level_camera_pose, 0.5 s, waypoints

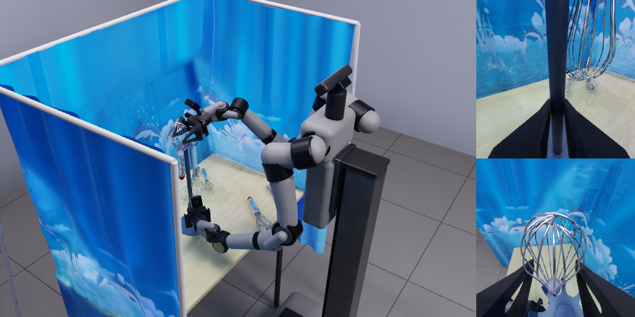R -207 931 1492, -68 26 -68, -71 -3 70, 54. L -185 1270 1526, -34 1 94, 94 -3 34, 17. Camera 1378, 0 56 83, 100 0 0
R448733623432526432429497570054 L454818632466501594594497534017

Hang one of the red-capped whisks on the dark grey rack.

R448733625432527432429498570013 L454818631466501594594497534012
